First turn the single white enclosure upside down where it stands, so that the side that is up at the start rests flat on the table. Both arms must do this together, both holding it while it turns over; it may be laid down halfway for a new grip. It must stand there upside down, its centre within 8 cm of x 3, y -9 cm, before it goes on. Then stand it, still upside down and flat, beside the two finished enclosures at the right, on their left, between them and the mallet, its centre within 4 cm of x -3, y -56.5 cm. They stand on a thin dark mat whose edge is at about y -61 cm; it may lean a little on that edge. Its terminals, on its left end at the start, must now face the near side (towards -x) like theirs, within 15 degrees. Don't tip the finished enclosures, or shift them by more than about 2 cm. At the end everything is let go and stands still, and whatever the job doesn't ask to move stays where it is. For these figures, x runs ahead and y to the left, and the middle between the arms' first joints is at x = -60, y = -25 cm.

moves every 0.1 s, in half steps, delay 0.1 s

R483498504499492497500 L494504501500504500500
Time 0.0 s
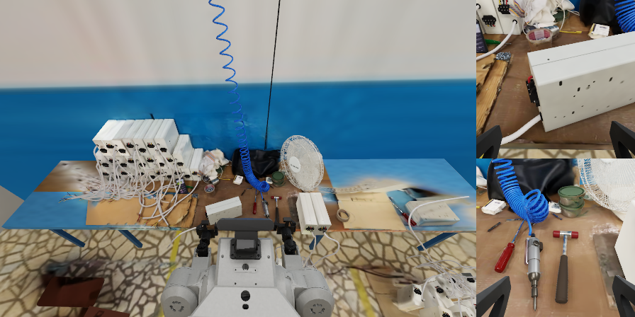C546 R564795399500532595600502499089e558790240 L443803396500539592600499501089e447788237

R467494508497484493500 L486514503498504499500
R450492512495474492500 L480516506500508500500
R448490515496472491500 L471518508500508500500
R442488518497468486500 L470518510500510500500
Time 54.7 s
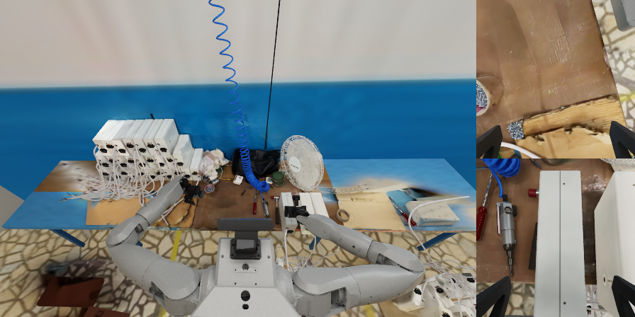C546 R582787411500577564600500499088e658717304 L419793436528596502468511406089e361723336

hold
hold
hold
hold
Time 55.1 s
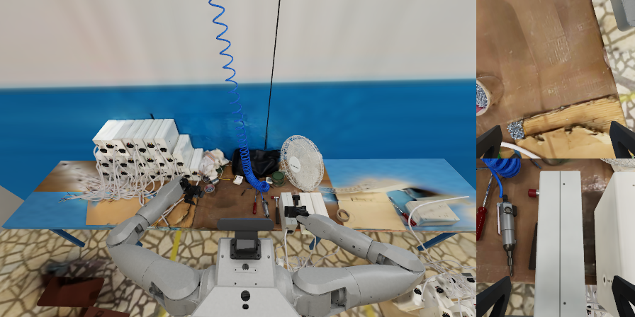C546 R582787411500577564600500499088e658717304 L419793436528596502468511406089e361723336

hold
hold
hold
hold
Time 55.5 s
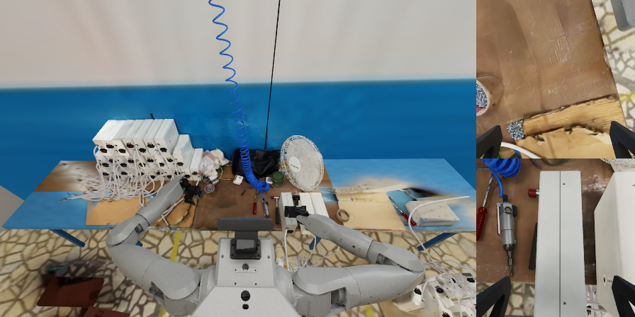C546 R582787411500577564600500499088e658717304 L419793436528596502468511406089e361723336

done
